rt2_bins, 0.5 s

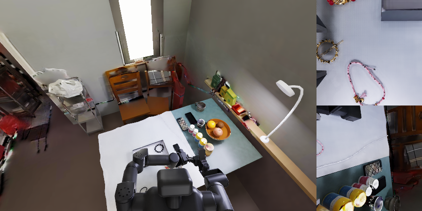R 359 -211 204, 81 15 -57, 17 -99 -3, 107. L 323 -117 36, 0 -1 -100, 35 -94 1, 59. Camera -74 52 1316, 64 1 -77, -2 -100 -2

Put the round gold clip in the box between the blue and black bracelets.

0 128 128 128 128 128 128 0 128 128 123 128 128 128 112
